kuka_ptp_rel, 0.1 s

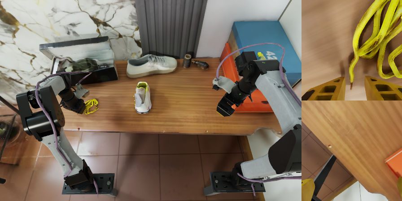R joints 3 87 80 -77 -7 -47, 280 -275 176, 9 13 -99, 76 -65 -1, 94. L joints 17 116 78 -54 0 38, 343 414 15, -3 -1 -100, -36 -93 2, 22. Camera -96 27 844, 51 2 -86, -1 -100 -3

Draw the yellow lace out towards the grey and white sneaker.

R: GRIP(93.9)
L: PTP_REL {A1 0.01, A2 -0.06, A3 -0.04, A4 -0.04, A5 0.00, A6 0.04}
L: GRIP(21.5)
